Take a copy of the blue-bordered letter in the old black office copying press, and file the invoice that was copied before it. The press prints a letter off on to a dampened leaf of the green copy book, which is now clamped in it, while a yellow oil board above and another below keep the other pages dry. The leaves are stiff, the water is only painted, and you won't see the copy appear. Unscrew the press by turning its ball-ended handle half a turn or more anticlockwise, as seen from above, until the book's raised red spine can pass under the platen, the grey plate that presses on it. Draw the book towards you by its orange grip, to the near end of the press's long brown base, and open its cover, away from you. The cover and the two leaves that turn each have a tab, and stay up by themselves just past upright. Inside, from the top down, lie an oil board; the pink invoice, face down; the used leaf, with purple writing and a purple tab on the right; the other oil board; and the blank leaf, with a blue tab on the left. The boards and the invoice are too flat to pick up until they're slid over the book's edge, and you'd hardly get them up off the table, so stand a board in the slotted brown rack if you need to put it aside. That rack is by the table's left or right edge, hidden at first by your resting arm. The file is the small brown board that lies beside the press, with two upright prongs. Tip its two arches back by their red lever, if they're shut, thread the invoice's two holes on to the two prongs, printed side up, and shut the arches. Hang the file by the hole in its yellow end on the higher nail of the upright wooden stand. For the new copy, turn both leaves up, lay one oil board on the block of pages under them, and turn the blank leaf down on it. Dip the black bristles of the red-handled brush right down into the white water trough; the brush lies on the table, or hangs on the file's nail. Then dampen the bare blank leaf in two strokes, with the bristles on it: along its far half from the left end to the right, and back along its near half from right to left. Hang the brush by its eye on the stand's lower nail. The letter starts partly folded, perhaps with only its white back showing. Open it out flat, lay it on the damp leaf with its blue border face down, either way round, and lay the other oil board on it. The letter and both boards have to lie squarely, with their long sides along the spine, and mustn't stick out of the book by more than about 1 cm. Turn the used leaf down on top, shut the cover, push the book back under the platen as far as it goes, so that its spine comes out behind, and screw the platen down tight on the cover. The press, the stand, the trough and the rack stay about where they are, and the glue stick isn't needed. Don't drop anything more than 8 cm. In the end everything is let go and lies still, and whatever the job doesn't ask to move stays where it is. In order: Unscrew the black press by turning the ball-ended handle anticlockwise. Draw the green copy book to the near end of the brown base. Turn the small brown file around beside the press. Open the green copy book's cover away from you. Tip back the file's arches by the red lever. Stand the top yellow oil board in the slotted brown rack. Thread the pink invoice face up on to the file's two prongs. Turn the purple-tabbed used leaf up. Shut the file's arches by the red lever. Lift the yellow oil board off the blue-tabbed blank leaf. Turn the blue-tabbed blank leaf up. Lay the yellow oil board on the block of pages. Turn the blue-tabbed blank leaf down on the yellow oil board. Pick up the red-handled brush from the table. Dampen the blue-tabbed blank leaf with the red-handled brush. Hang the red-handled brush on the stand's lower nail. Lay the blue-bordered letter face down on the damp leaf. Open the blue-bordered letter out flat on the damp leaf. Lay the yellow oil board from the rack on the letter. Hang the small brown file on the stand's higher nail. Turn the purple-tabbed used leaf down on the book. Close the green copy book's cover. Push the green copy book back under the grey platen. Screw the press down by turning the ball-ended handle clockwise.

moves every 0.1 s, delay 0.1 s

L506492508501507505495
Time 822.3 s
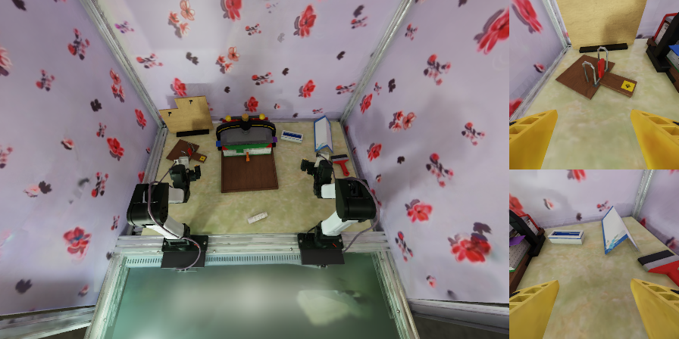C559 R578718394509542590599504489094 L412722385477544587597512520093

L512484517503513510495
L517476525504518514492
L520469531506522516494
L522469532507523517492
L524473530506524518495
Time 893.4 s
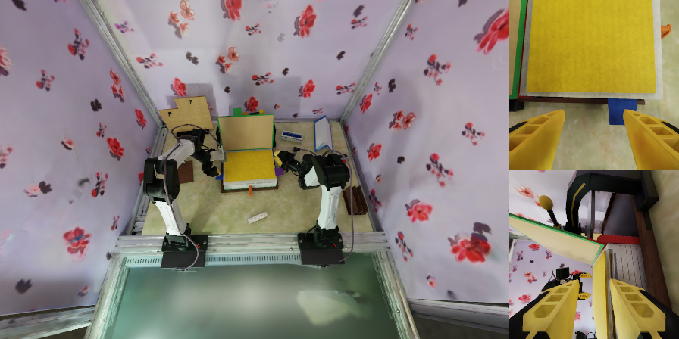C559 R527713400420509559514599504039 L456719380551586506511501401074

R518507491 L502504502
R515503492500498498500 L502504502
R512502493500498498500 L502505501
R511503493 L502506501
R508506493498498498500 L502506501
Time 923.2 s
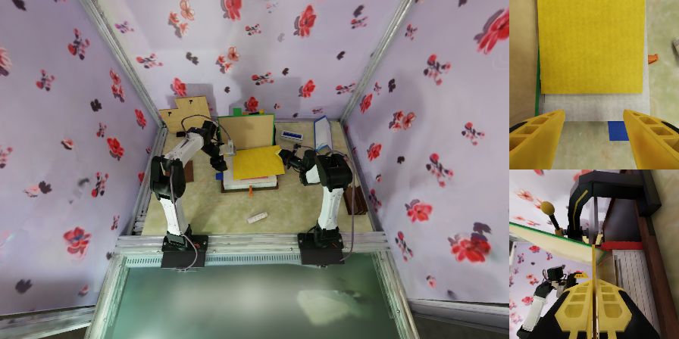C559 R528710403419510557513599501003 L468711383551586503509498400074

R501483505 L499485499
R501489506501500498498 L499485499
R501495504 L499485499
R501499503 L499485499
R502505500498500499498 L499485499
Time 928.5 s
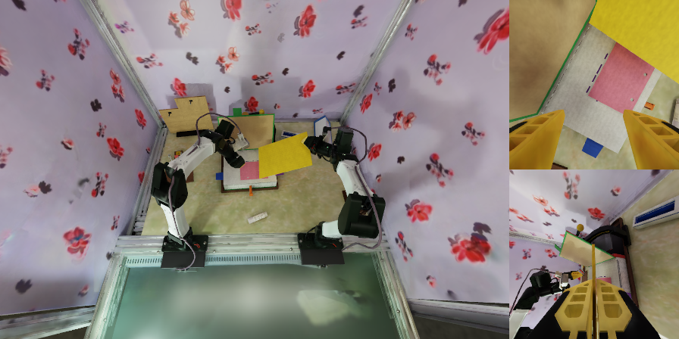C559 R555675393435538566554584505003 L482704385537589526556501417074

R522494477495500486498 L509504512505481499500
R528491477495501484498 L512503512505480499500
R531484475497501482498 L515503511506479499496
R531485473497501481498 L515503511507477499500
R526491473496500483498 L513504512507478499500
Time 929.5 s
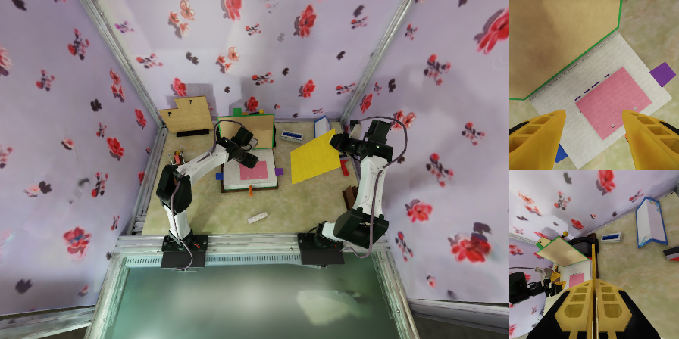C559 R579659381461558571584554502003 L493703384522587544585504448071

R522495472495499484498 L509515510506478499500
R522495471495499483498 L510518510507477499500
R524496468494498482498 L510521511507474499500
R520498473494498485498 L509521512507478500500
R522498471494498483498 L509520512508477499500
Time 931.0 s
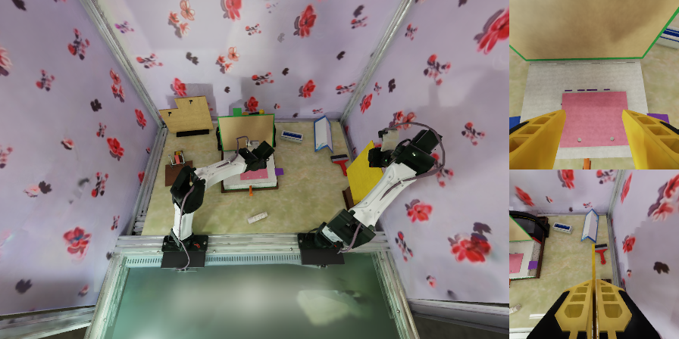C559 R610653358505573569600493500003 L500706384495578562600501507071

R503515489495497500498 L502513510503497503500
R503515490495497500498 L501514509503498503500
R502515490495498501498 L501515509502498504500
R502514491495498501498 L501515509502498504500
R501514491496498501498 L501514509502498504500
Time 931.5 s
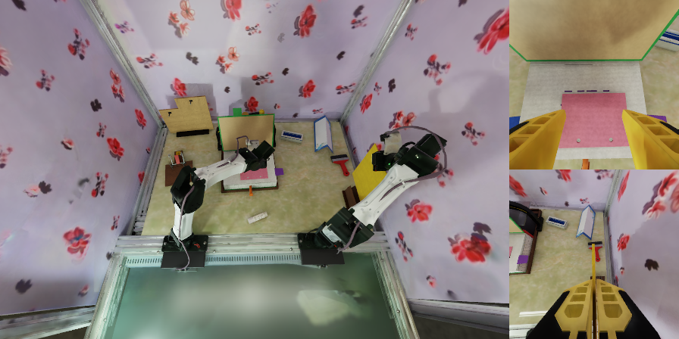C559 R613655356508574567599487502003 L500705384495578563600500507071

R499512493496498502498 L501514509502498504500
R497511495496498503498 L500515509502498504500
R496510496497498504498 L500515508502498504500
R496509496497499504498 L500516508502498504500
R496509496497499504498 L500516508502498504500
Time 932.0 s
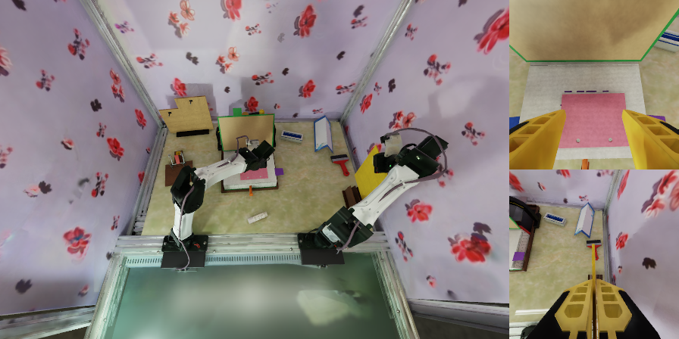C559 R614656355509574567599485504003 L500705385495578563600500507071

R495509497497499505498 L500516508502498504500
R495509497497499505498 L500516508502498504500
R495509497497499505498 L500516508502498504500
R495509497497499505498 L501513508502498503500
R495509497497499505498 L501507506502499501500
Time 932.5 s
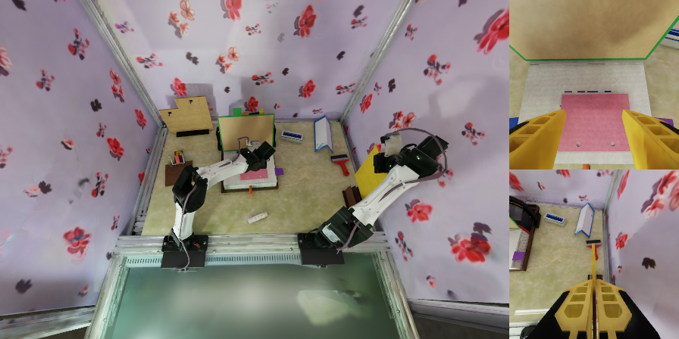C559 R614656355509574567599484504003 L500708385492578563600503508071

R496509497497500505498 L502500505
R497508498498500504498 L502497504503499499500
R498507499498500503498 L501498503
R498505499499500503498 L501498503
R498504499 L502498503
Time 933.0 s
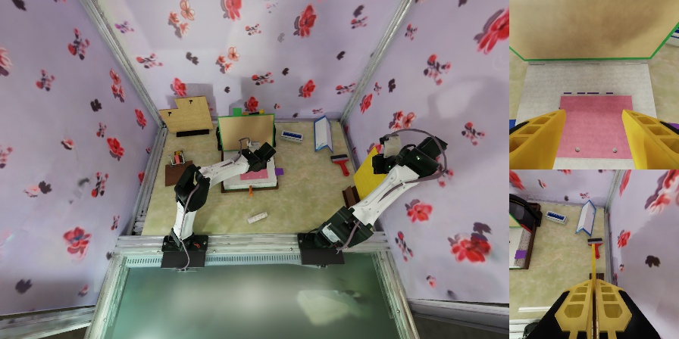C559 R614657354508575565599486504003 L500709386491577563600504509071

R498504499 L502499502
R498504500 L502499502
R498504500 L502499502
R498504500 L502499502
R498504500 L502499502
R498504500 L502499502
R498503500
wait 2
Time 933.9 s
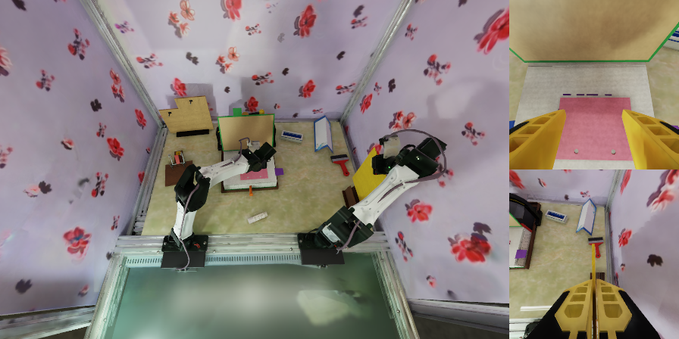C559 R614658354507576565599487504003 L500709387491576564600503509071

hold
R504501506502499502498 L500505514500501499500
R509502512504498502498 L499510528499502498500
R509502512504497502498 L499510529499502498500
R510502512503497501498 L498512531499502498500
R511500510503498499498 L499512530499502498500
R508500507505498497498 L499523519497503499500
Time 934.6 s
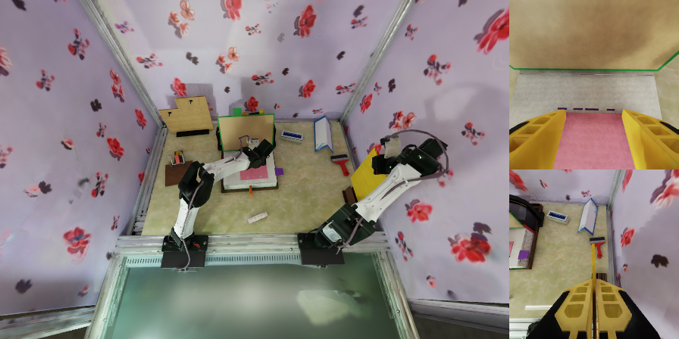C559 R615660355504576565600491505003 L500713394491576565599503511071

R505500504506498495498 L496534509496504501500
R503499504506498495498 L495528501495504501500
R503498505506498494498 L495529498495503501500
R504498506507498493498 L497528499496503500500
R505504506506498494498 L499515493499501499500
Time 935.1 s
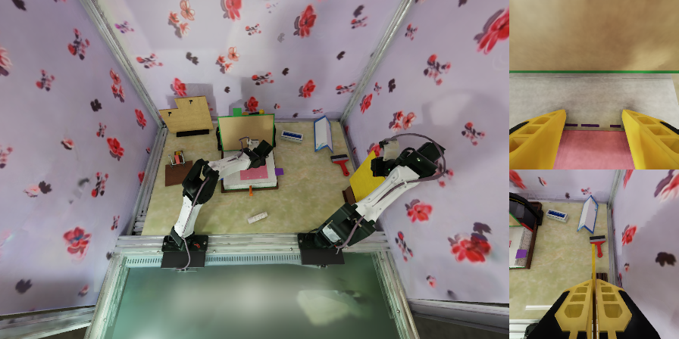C559 R615663354503576565600492505003 L500720398491576565599503510071

R506507506505498495498 L501505484501500499500
R508511507505498494498 L499506475
R510522508504498495498 L497506469496501500500
R514532508503499496498 L497507465494501500500
R517540506500500497498 L497507464493502500500
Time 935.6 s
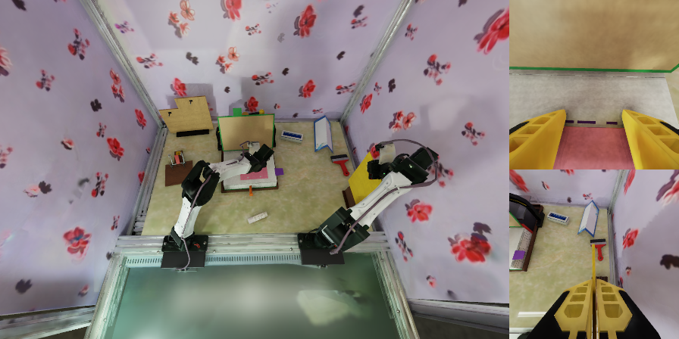C559 R613666355504571570599489506003 L501720395491571569599502511071

R518538504496501498498 L495508462493502501500
R520534505494501498498 L493509460492502501500
R519539501491501499498 L491510458491501503500
R517543497488501500498 L489511458490501504500
R516542497488501500498 L489511466490501504500
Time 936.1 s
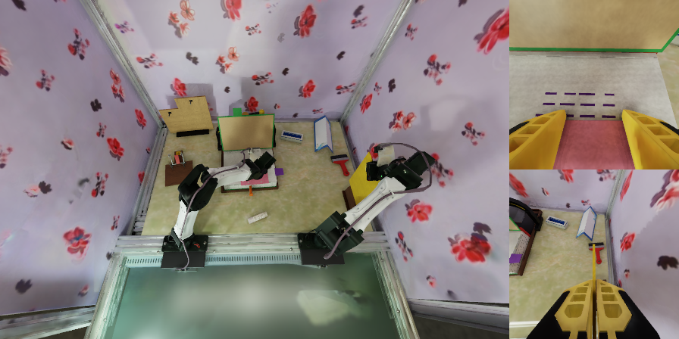C559 R613665354507567573599486503003 L502720386492571570599501511071

R516542497488500501499 L487511473490501504500
R516542497488500501499 L488498484490502502500
R515542498488500501499 L489487489490503501500
R515542497488500501499 L491480492490504501500
R515542497488500501499 L493479494491504500500
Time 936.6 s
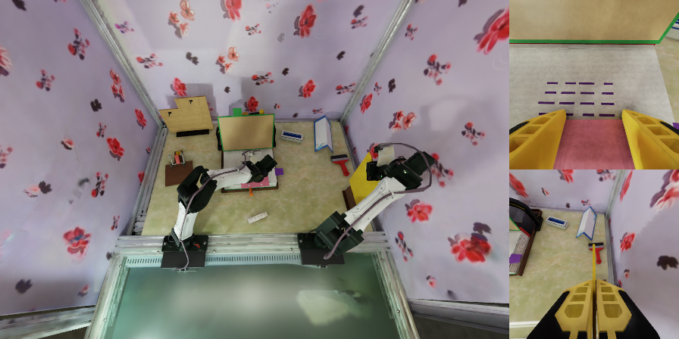C559 R613665354507567574599486503003 L502720383492573568599502510071

R515542498488500501499 L493474496494503500500
R515542497488500501499 L492471498495502499500
R515542497488500501499 L492469499496502499500
R515542497488500501499 L492469499497502499500
R515542497488500501499 L491471498497502499500
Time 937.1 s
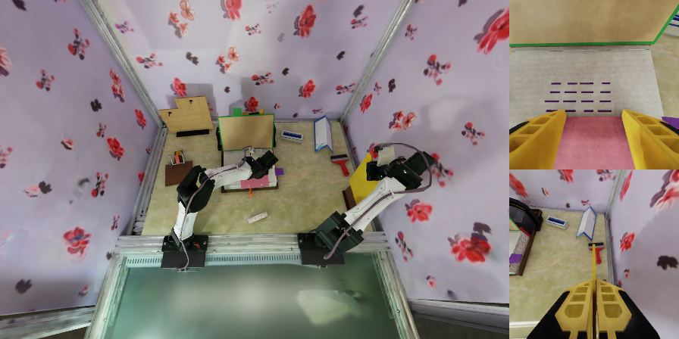C559 R613665354507567574599486503003 L503716383492576565600503509071

R515542497488500501499 L491476497497502500500
R515542497488500501499 L491479497498502499500
R515542497488500501499 L492482497498502499500
R515542497488500501499 L493485497
R515542497488500501499 L495487497499501499500
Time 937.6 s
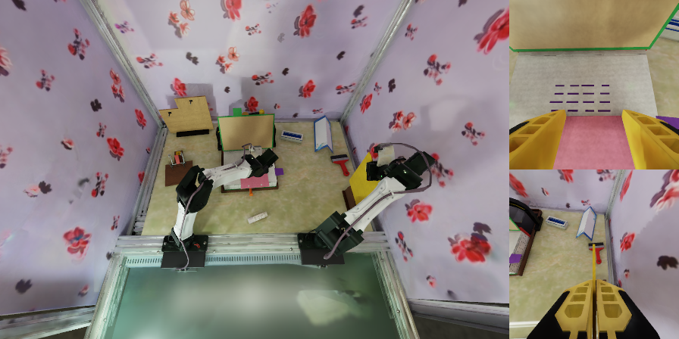C559 R613665354507567574599486503003 L502713383492576564600504509071

R515542497488500501499 L497490496500500500500
R515542497488500501499 L498491496
R515542497488500501499 L496491497
R515542497488500501499 L495491498
R515542497488500501499 L495491498
R515542497488500501499 L495491498
R515542497488500501499 L495491498
R515542497488500501499 L495491498
R515542497488500501499 L496491498
R515542497488500501499 L496491499
R515542497488500501499 L498492500
R515542497488500501499 L498493500
R515542497488500501499 L499495500
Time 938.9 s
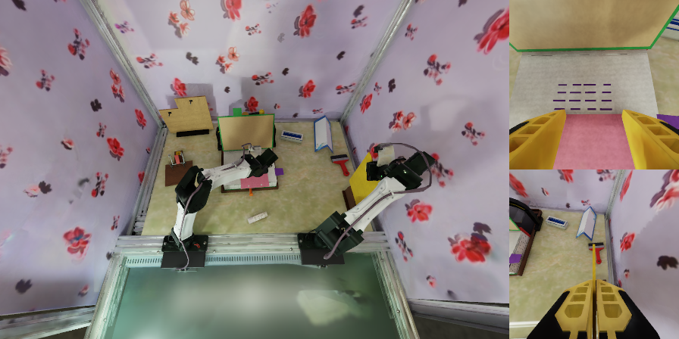C559 R613665354507567574599486503003 L502713382491576564600504509071

R515542497488500501499 L499495501
R515542497488500501499 L499494501
R515542497488500501499 L499494501
R515542497488500501499 L499494501
R515542497488500501499 L499494501
R515542497488500501499 L499494501
R515542497488500501499 L499494501
R515542497488500501499 L500495501
R515542497488500501499 L500495501
R515542497488500501499 L500496501
R515542497488500501499 L500496501
R515542498488500501499 L500496501
R515542497488500501499 L500496501
R515542497488500501499 L500496501
R515528502489500502499 L500494501500501491494
R514514506489501503499 L500493501499502483494
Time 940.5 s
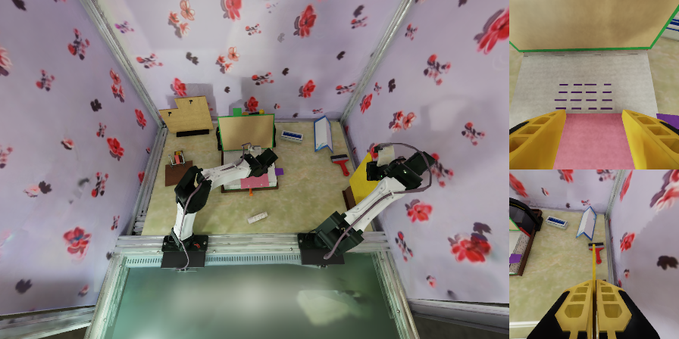C559 R613665354507567574599486503003 L501712382491576564600504509070

R513505505489501503499 L499493499499503475492
R510494502490501502499 L498495501498503471495
R506490498491501500499 L499497501498505469492
R502486496493502499499 L503497501498506467494
R499481496495501498499 L503495499499507466492
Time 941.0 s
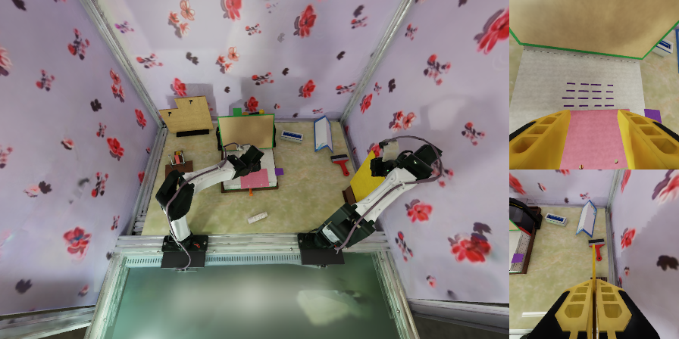C559 R617665356504574568600492503003 L495707381510577563598480510058

R498479498497500498499 L503493499499508465495
R502485499498499498499 L503491497500508465493
R504492500500498498499 L502489497501509464495
R505497500 L502488495502509464492
R504497501 L501486494503510464494
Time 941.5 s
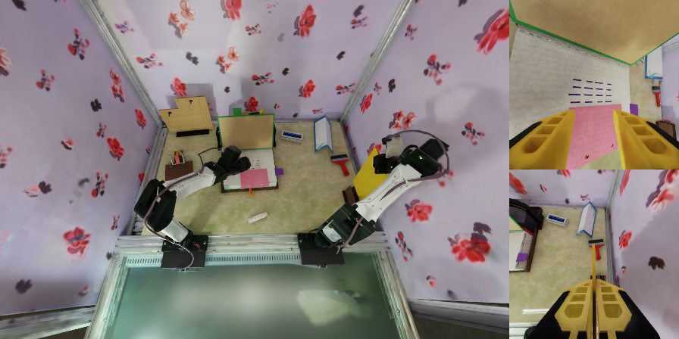C559 R616659355504574567599490504003 L487706379536570562585448511047

R502500498499499498498 L501484492504510464492
R500503495497500498498 L500482491505511464495
R500503495497500498498 L499480490505512464493
R501502496 L497477489506512464495
R501502496 L495475487506513464500
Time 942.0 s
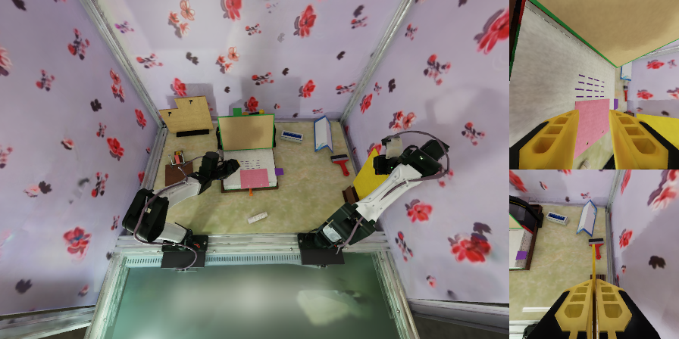C559 R616660355504575566599490505003 L479706376559554561560421511035

R502501497 L493472484507514465500
R502501497 L491470481508515466500
R502501497 L491469480508515468500
R502501497 L495473480508515474500
R502501497 L497478480507515480500
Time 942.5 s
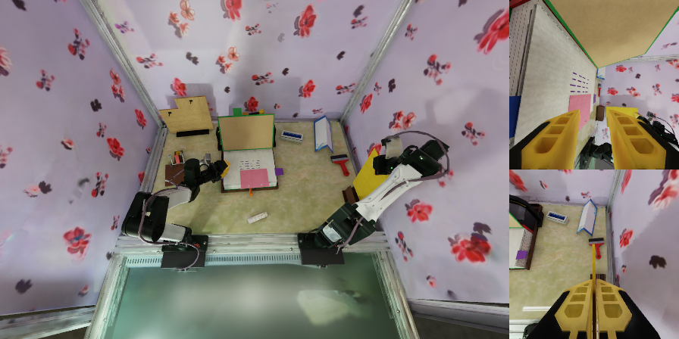C559 R616660355504575566599490505003 L470700374575527560527404510034

R502501497 L497485480506514485500
R501500497 L496490480504513488500
R501500498 L496494482504511490500
L497497482503511491500
L497499482503510493500
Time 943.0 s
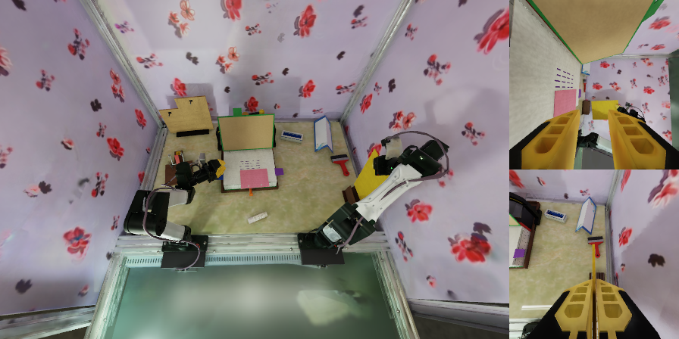C559 R616660354505576564599489505003 L466695372582511556510401506034

L497499483502509494500
L497499483503509494500
L498501484502509495500
L500504485502508497500
L502503485502507498500
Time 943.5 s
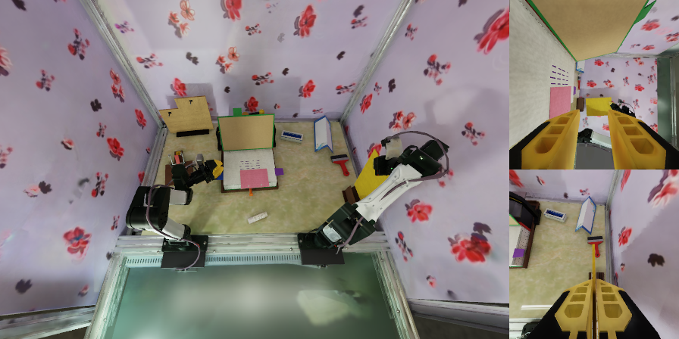C559 R616660354505576564599489505003 L464693370584505554502400505034

L503505486502507499500
L503507487502506500500
L503507488502506500500
L502508488501506501500
L502509488501506501500
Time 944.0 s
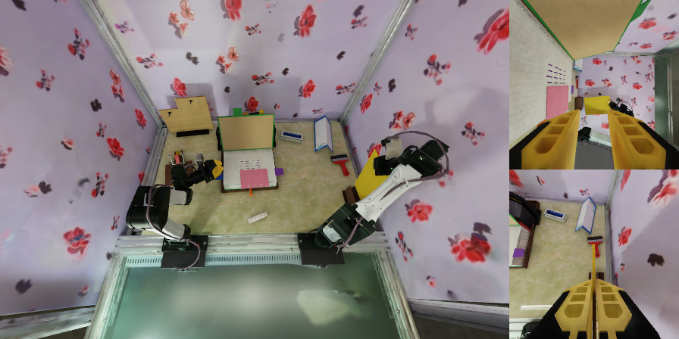C559 R616660354506576564599489505003 L464692370585503553501400504034

L502509488501506501500
L502509489501506501500
L502509489501505501500
L502509489501505501500
L502509489501505501500
L502509489501505501500
L502509489501505501500
L502508491501505501500
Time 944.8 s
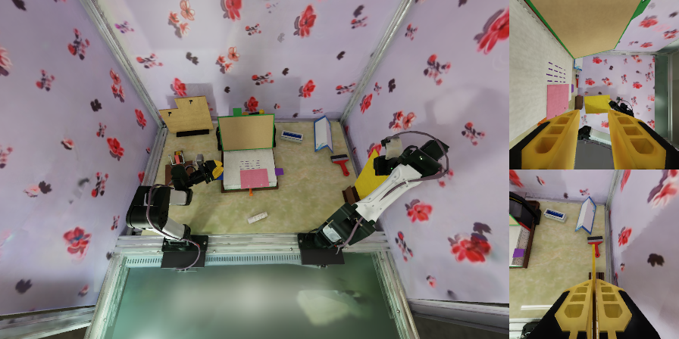C559 R616660354506576564599489505003 L464692369586503552501400505034

L501504494502503500500
L500500496503502500500
L500499497
L500499498
hold
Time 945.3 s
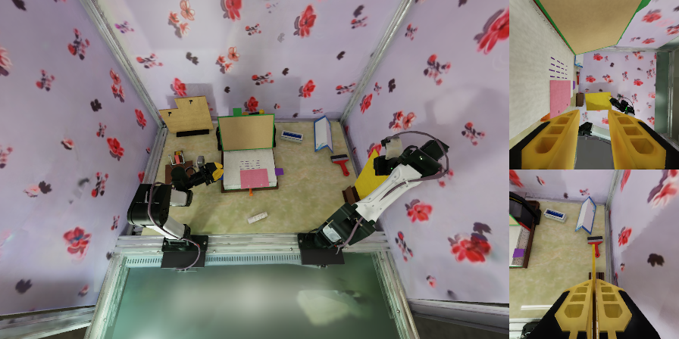C559 R616660354506576564599489505003 L464694367587503549501400504034

hold
hold
hold
hold
hold
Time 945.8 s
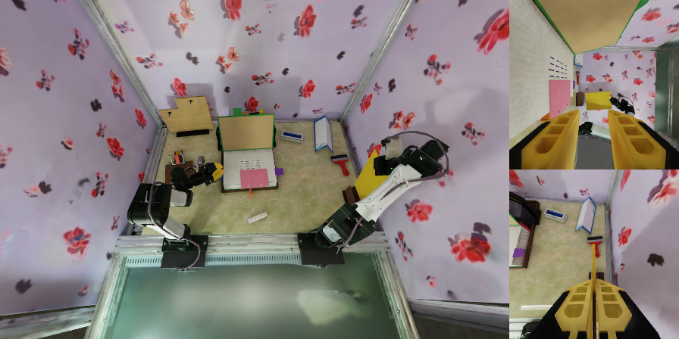C559 R616660354506576564599489505003 L465694367587503549501400503034

hold
R504506503499500502498
R508513506497500505498
R509516507496500506498
R510518508496500506498
R508516507496500506498
R507515506497500505498
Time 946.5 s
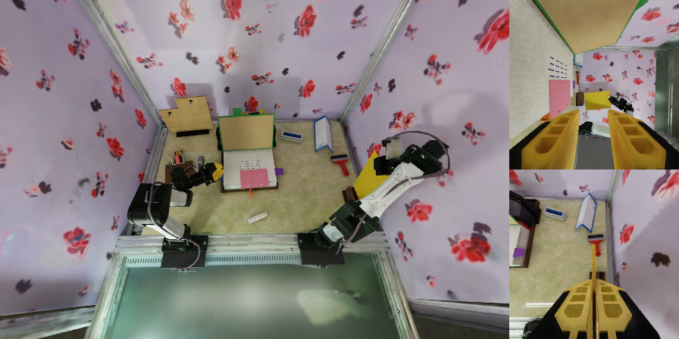C559 R618663355503578562600492505003 L465694367587502549501400503034

R508515506497500505498
R508517507496500506498
R505510505504499501498
R502503502511498497498
R499503498515498495498
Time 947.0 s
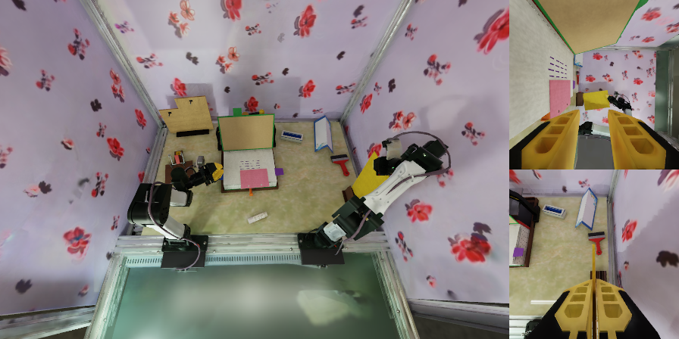C559 R620667355501580561600496504003 L464694367587502549501400503034

R497499498517497493498
R497501501517496493498
R499504502516496494498
R500510508511497497498
R501511512507497498498
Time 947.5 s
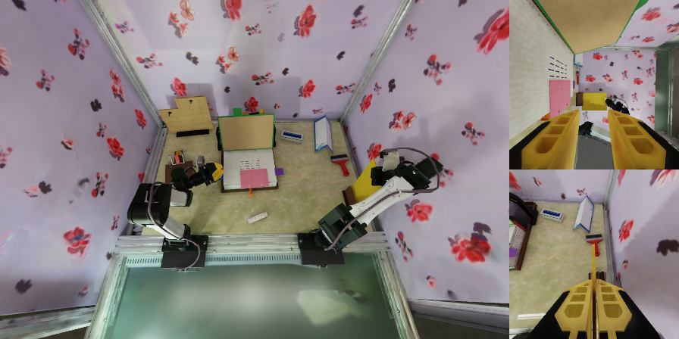C559 R618671350506572570599490501003 L464694367587502549501400503034

R502508514505498498498
R502508513505498498498
R501508512505499498498
R502508511505499498498
R502506511504499498498
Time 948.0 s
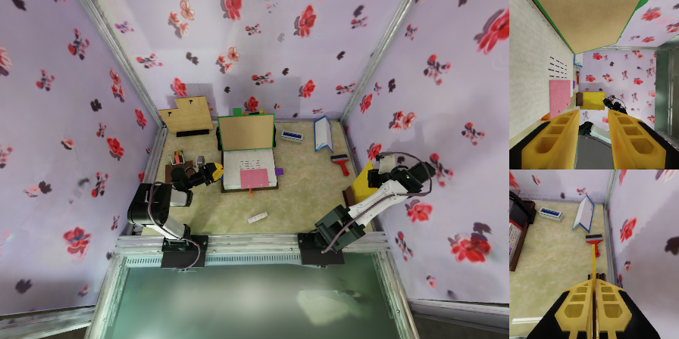C559 R618676351507570571599489502003 L464694367587502549501400503034

R503502510504499498498
R503500509504499498498
R502501505502499499498
R501503502
R501504500501499500498
R500504500
R499504501
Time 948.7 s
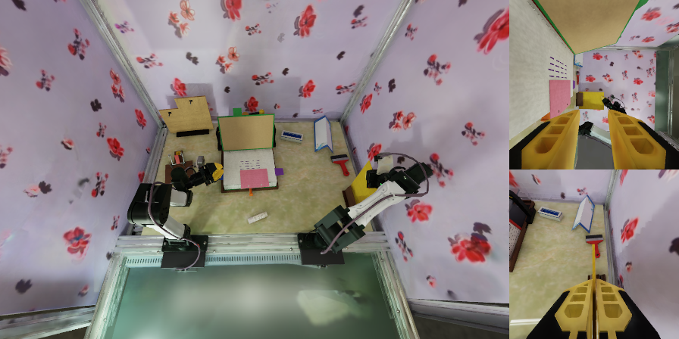C559 R618677352507570572599488502003 L465694367587502549501400503034

R499504502
R499504502
R500504502
R499504502
R499504502
R499504502
R500504502
R500503502
R500502502
R500501503
R500501503
R500501503
R500501503
R500501503
R500501503
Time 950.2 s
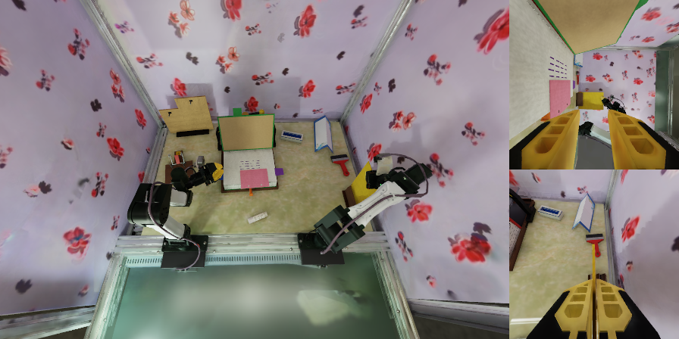C559 R617678351506570571599489502003 L464694367587502549501400503034

R500500503
R500498503
R500498503
R500498503
R500498503
R500498503
R500498503
R500498502
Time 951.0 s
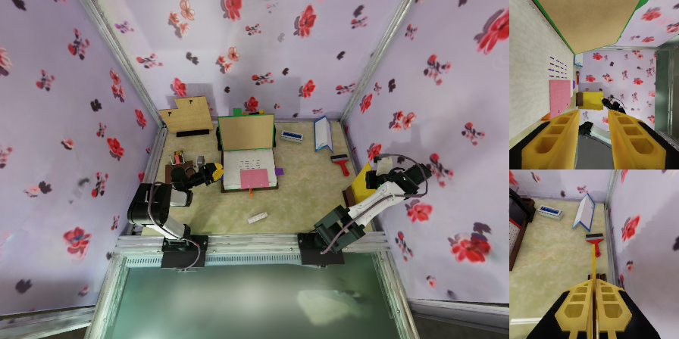C559 R618678351506570571599488502003 L464694367587502549501400503034

R499499502
hold
hold
hold
R497498504501500498514
R494496507503500496512
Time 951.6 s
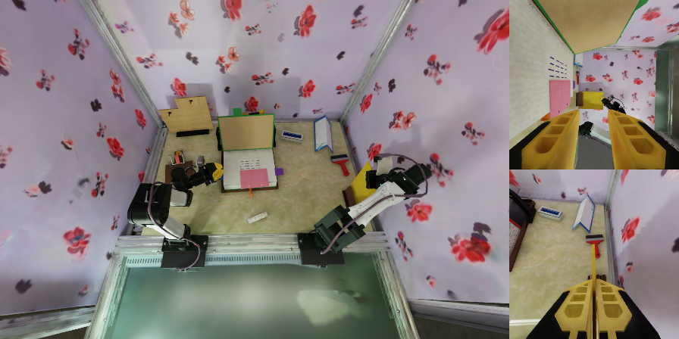C559 R618678352506569572599488503004 L464694367587502549501400503034

R492496506503501494522
R492497503502502494513
R494499500500503494520
R497502499499504494514
R496490488499503495511
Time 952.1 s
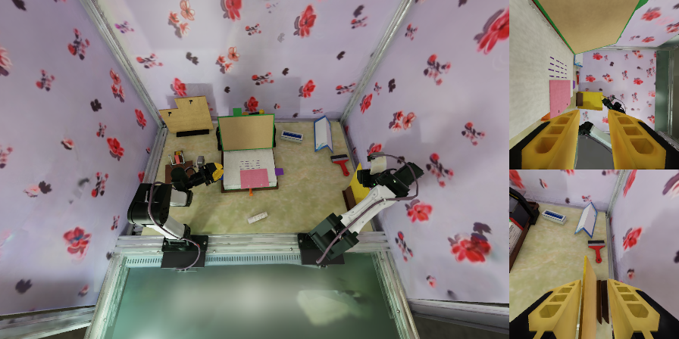C559 R612677354508565576598482506036 L464694367587502549501400503034

R496477478499503495500
R498472469498502498500
R497469465497501501500
R480482483497495497500
R463497503496489493500
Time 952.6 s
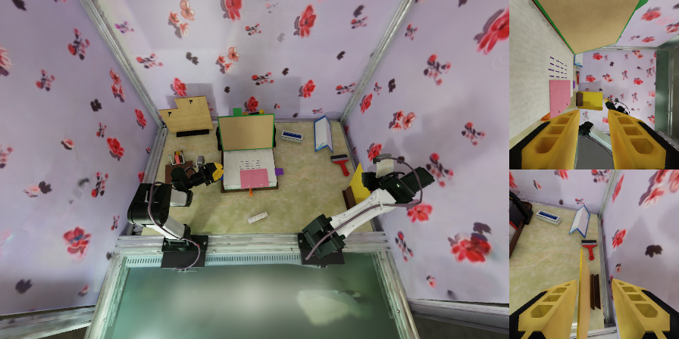C559 R614667346517562576596474500043 L464694367587502549501400503034

R464505509496489494500
R471507510498493490500
R481508514500496487500
R486508515500498489500
R489507517503499487500
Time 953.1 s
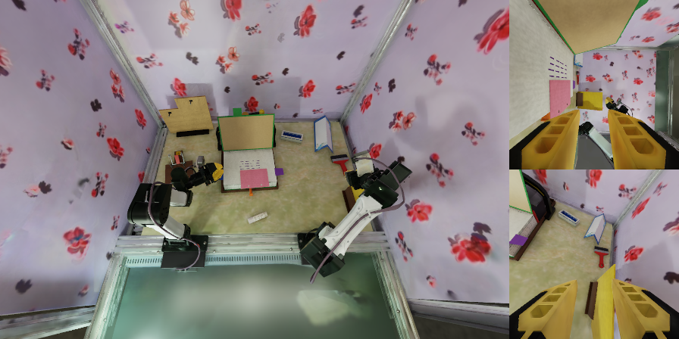C559 R596669350505561579590464522043 L464694367587502549501400503034

R491508519505500485500
R491511519505500485500
R491510519506500485495
R492509521508501484495
R490512523508501484500
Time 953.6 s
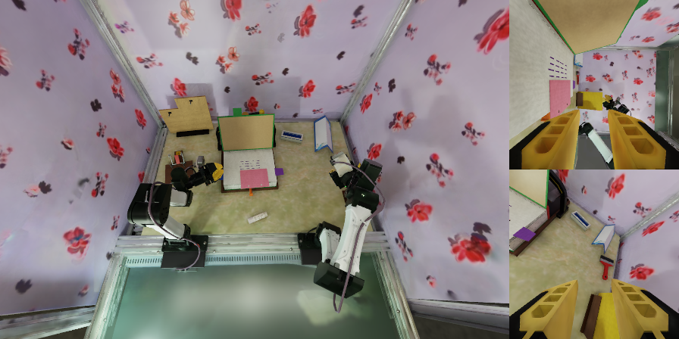C559 R584676356501557582580450534041 L464694367587502549501400503034

R487512522509501485500
R488510522511502485500
R488509522512503485500
R496500518512505488500
R495498517513506489500
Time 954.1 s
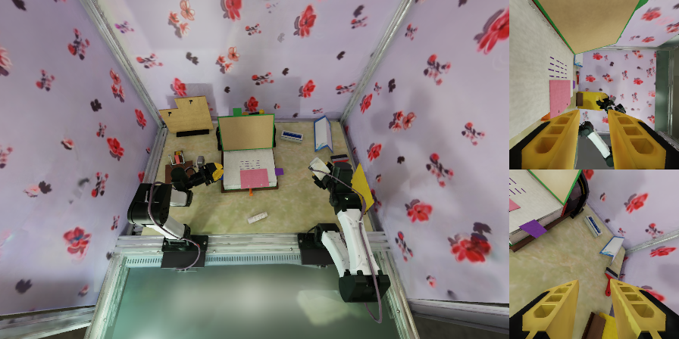C559 R570688362495554584564437544039 L464694367587502549501400503034

R489500516513504489500
R481507515513502488500
R488502513511503490500
R489498512513505490500
R485499511513504490500
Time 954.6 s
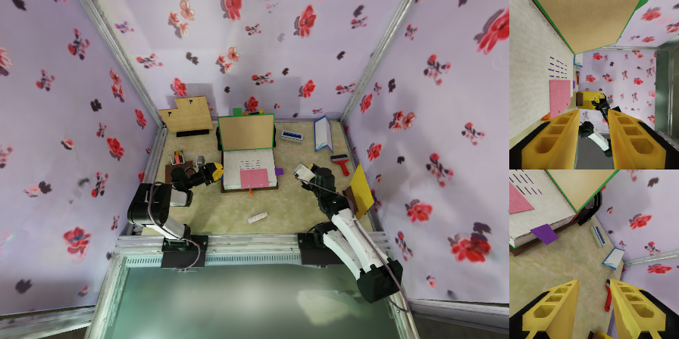C559 R559694364493546588552427543039 L464694367587502549501400503034

R477506509513501489500
R486503508512503491500
R486499506513504491495
R482497504515503491495
R474500500515501490500
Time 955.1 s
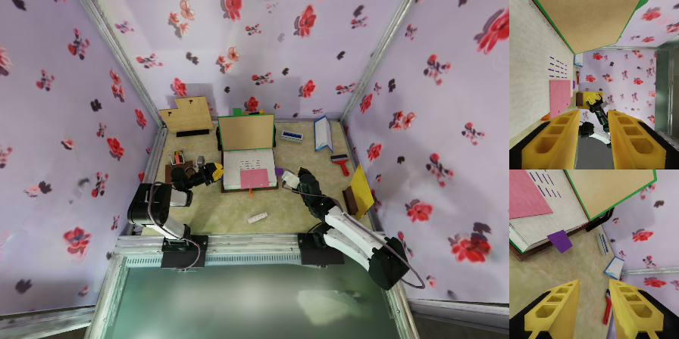C559 R547702364489542590538418543036 L464694367587502549501400503034

R485497502514504493500
R486495500514505493500
R483496497515504493500
R476497493515501493500
R484497496513503495500
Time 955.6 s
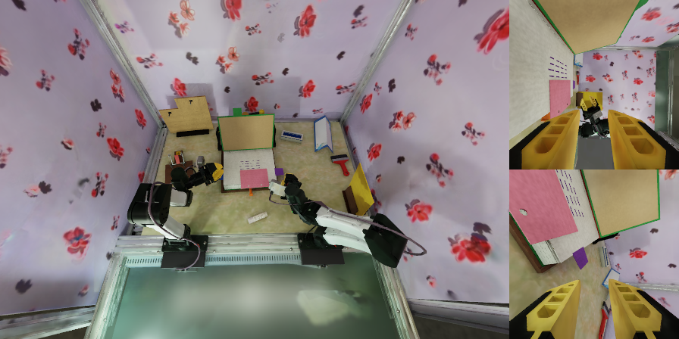C559 R534709359483535592522410538035 L464694367587502549501400503034

R486496495514504495500
R483497493514503495500
R478502489514502493500
R486498493512504496500
R491497496512505498500
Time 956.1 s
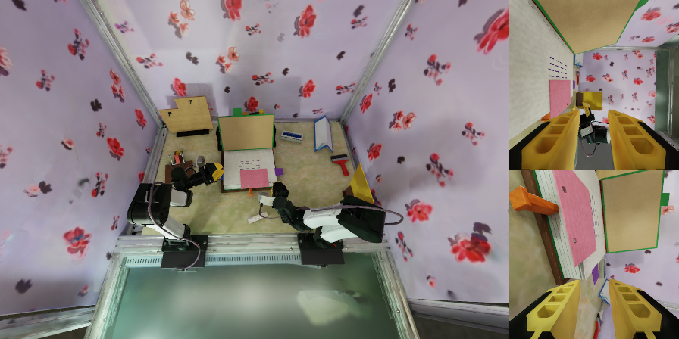C559 R522716353476529593505405531035 L464694367587502549501400503034

R495496497511506499500
R496501497509505497500
R498501498508505497500
R500499499508506498500
R501498500507506499500
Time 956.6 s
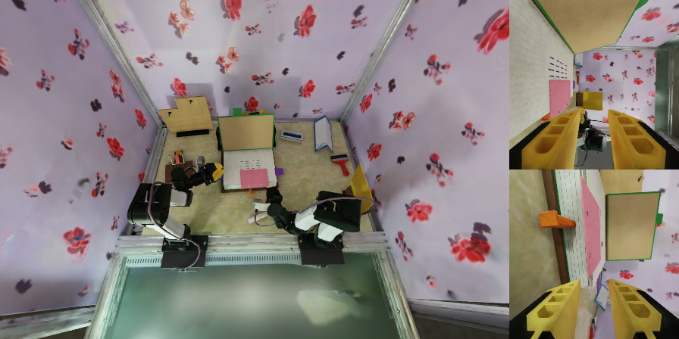C559 R516719350473524593498403525035 L464694367587502549501400503034

R502497500506506499500
R502497501506506500500
R501499500505506499500
R501500500505506499500
R502497501505507500500
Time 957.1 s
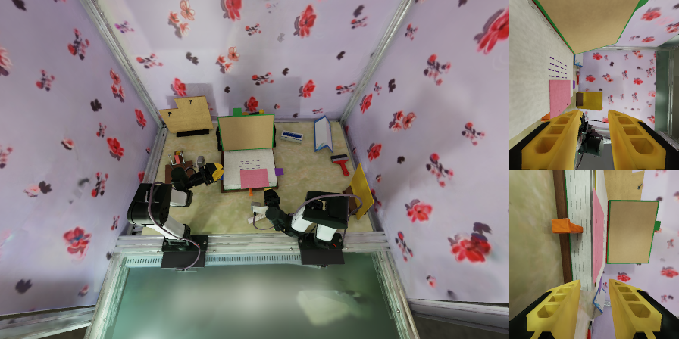C559 R514721349472522593494403522035 L464694367587502549501400503034

R504495503505507501500
R504494504504508501500
R505494505504508501500
R505495505503507501500
R504495504503507501500
